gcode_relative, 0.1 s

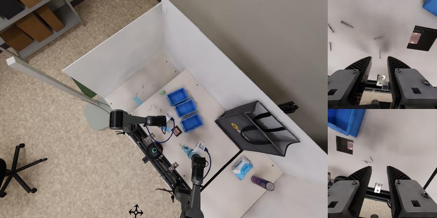R 214 -129 243, 11 7 -99, 24 -97 -5, 41. L 178 149 185, -2 2 -100, 12 -99 -2, 41. Camera 130 71 1247, 13 15 -98, 77 -64 1

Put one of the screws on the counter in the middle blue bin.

T1 G91 G1 X0.0 Y4.3 Z-5.5 A-0.5 B1.0 C0.3 S40.4
T2 G91 G1 X0.0 Y0.0 Z0.0 A0.0 B0.0 C0.0 S40.1
